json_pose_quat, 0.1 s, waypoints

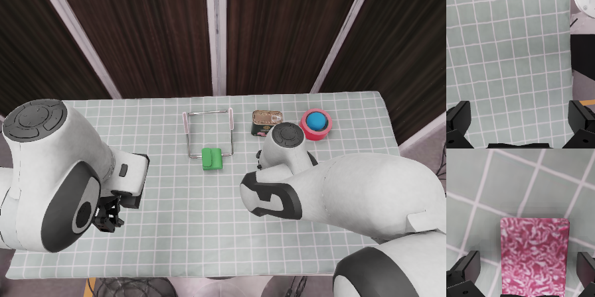R 483 -98 12, 1 1 -100, -90 -44 -1, 85. L 319 241 289, -6 0 -100, -100 2 6, 85. Camera 192 9 907, 40 4 -92, 8 -100 -1
{"right": {"position": [0.483, -0.098, 0.012], "rotation": [0.005, -0.849, 0.528, -0.001], "gripper": 0.085}, "left": {"position": [0.319, 0.241, 0.289], "rotation": [0.021, 0.700, -0.714, -0.021], "gripper": 0.085}}

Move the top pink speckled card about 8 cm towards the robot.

{"right": {"position": [0.478, -0.099, 0.017], "rotation": [0.001, -0.846, 0.533, 0.002]}}
